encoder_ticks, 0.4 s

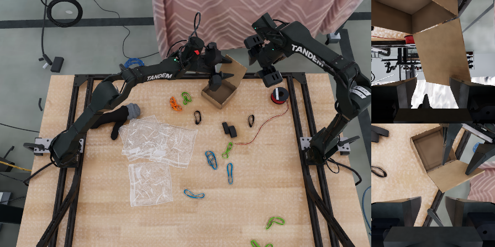R joints -53 99 88 -65 -4 102, 294 -229 181, 17 20 -96, 89 40 24, 38. L joints 36 147 117 9 29 12, 329 -151 132, 7 -95 -31, 100 6 4, 55. Camera -276 23 1043, 38 0 -92, -1 -100 0
1443,3169,3052,1311,2006,3204,38,2454,3720,3381,2156,2382,2190,55

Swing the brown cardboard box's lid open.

1443,3169,3052,1311,2006,3204,38,2454,3778,3459,2135,2382,2190,72
